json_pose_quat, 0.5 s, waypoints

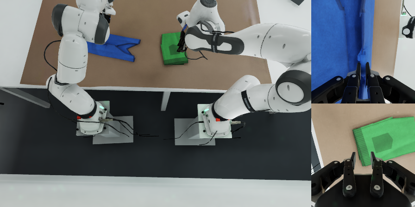R 325 -141 164, 3 21 -98, 99 -12 0, 36. L 446 354 44, -73 21 -65, -64 12 76, 11. Camera -266 -4 1055, 27 -1 -96, 2 -100 1
{"right": {"position": [0.325, -0.141, 0.164], "rotation": [0.070, -0.745, -0.659, -0.079], "gripper": 0.036}, "left": {"position": [0.446, 0.354, 0.044], "rotation": [0.244, 0.567, -0.709, -0.341], "gripper": 0.011}}

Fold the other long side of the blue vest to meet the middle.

{"right": {"position": [0.324, -0.141, 0.164], "gripper": 0.037}, "left": {"position": [0.452, 0.354, 0.044], "rotation": [0.252, 0.570, -0.713, -0.321], "gripper": 0.037}}
